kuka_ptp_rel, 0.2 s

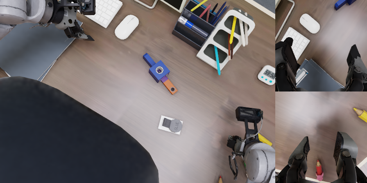R joints -84 -44 86 -113 -44 -5 84, 364 -328 110, 25 11 -96, 43 -90 1, 46. L joints 84 -36 -93 -118 31 -34 -62, 404 260 242, 44 -47 -76, -81 -57 -12, 88. Camera 194 -44 967, 15 9 -98, 54 -84 0

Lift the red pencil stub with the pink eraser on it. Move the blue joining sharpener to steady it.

R: PTP_REL {A1 1.81, A2 2.22, A3 -3.54, A4 0.67, A5 1.47, A6 2.12, A7 1.12}
R: GRIP(45.5)
L: PTP_REL {A1 -4.43, A2 -1.32, A3 5.04, A4 1.40, A5 1.28, A6 -0.94, A7 -1.10}
L: GRIP(87.9)
